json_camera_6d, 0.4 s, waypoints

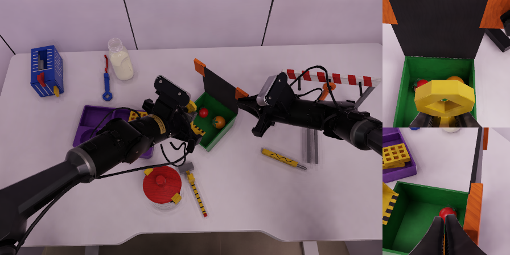R 122 -56 779, -75 -18 63, 50 -78 37, 0. L -6 -30 744, 50 -24 83, 78 55 -30, 14. Camera 850, -3 -44 -90
{"right": {"position": [0.122, -0.056, 0.779], "rotation": [-0.428, -0.599, -0.677, 0.502, -0.780, 0.373], "gripper": 0.000}, "left": {"position": [-0.006, -0.030, 0.744], "rotation": [0.388, -0.798, -0.462, 0.776, 0.553, -0.304], "gripper": 0.014}}

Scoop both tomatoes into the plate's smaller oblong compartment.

{"right": {"position": [0.122, -0.056, 0.780], "rotation": [-0.428, -0.600, -0.676, 0.502, -0.780, 0.374], "gripper": 0.000}, "left": {"position": [0.029, -0.047, 0.767], "rotation": [0.391, -0.790, -0.471, 0.764, 0.565, -0.313], "gripper": 0.000}}
